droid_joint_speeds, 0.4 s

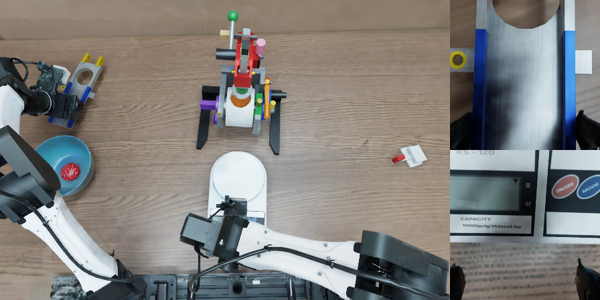R joints 72 99 55 -44 5 75, 110 17 40, 10 2 -99, -7 -100 -3, 70. L joints 31 137 111 -43 21 43, 497 472 58, 47 -14 -87, -29 -96 0, 67. Camera 65 26 792, 35 0 -94, -3 -100 -1

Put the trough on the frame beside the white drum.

[0.00, 0.05, -0.05, 0.12, -0.01, -0.01, 0.23, 0.00, -0.02, -0.01, 0.01, 0.00, 0.00, 0.71]
